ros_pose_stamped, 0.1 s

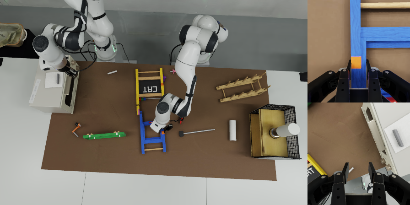R 412 -454 338, 0 0 -100, -44 -90 0, 43. L 679 90 16, 27 3 -96, 10 -99 0, 29. Camera 875 42 1449, -27 -1 -96, -4 100 0
right_pose: {position: {x: 0.4119, y: -0.4539, z: 0.3379}, orientation: {x: -0.974, y: 0.228, z: 0.000, w: 0.001}}
right_gripper: {position: 0.0432}
left_pose: {position: {x: 0.6792, y: 0.0899, z: 0.0164}, orientation: {x: -0.989, y: -0.052, z: -0.135, w: 0.006}}
left_gripper: {position: 0.0293}

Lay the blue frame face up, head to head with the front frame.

right_gripper: {position: 0.0433}
left_pose: {position: {x: 0.6464, y: 0.0895, z: 0.0173}, orientation: {x: -0.990, y: -0.049, z: -0.130, w: 0.007}}
left_gripper: {position: 0.0000}
